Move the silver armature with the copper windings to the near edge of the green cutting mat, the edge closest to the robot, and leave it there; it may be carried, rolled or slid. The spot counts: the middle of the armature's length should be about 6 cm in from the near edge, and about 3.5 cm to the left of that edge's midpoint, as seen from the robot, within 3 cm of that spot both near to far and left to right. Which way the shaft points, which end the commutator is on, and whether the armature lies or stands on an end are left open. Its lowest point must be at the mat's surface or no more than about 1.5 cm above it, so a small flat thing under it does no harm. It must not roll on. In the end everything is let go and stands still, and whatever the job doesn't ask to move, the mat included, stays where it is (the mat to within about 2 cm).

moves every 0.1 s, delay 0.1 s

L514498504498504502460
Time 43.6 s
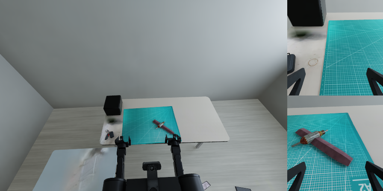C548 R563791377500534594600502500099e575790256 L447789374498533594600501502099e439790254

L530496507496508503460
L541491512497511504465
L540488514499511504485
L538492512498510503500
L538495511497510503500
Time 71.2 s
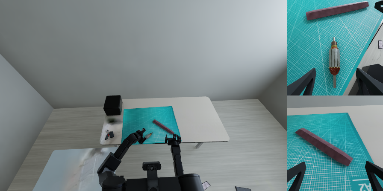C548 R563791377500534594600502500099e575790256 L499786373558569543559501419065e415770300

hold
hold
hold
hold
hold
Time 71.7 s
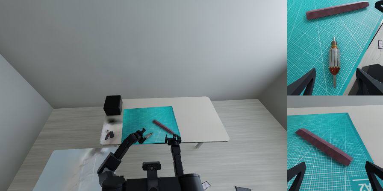C548 R563791377500534594600502500099e575790256 L499786373558569543559501419065e415770300

hold
hold
hold
hold
hold
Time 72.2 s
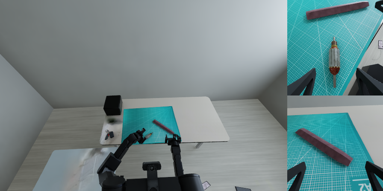C548 R563791377500534594600502500099e575790256 L499786373558569543559501419065e415770300

done
